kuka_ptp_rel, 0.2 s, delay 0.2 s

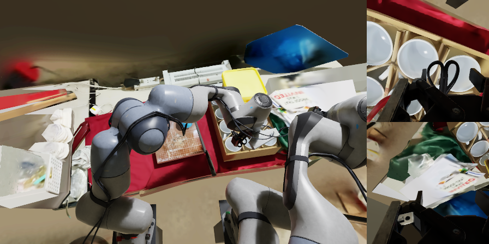R joints -28 -65 -15 -155 -17 122 5, 244 -508 419, 40 -32 -86, 62 79 -1, 88. L joints -14 33 -51 -107 32 126 -106, 325 -288 126, 0 -1 -100, -45 89 0, 75. Camera -123 16 1096, 51 -2 -86, -6 -100 -1

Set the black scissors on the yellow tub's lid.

L: PTP_REL {A1 -0.31, A2 0.48, A3 0.41, A4 0.11, A5 0.33, A6 0.34, A7 -0.12}
